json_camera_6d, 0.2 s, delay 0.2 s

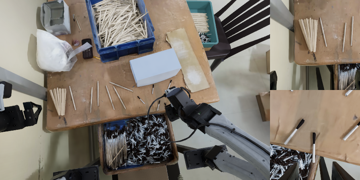R 173 84 700, -13 -1 99, 91 -39 12, 41. L -361 66 467, -6 -16 99, 99 -15 3, 98. Camera 760, 0 -29 -96
{"right": {"position": [0.173, 0.084, 0.700], "rotation": [-0.388, -0.920, -0.060, 0.912, -0.392, 0.120], "gripper": 0.041}, "left": {"position": [-0.361, 0.066, 0.467], "rotation": [-0.142, -0.975, -0.169, 0.988, -0.149, 0.031], "gripper": 0.098}}

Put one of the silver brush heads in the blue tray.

{"right": {"position": [0.172, 0.087, 0.720], "rotation": [-0.380, -0.923, -0.061, 0.916, -0.385, 0.113], "gripper": 0.040}, "left": {"position": [-0.361, 0.066, 0.467], "rotation": [-0.142, -0.975, -0.169, 0.988, -0.149, 0.031], "gripper": 0.098}}
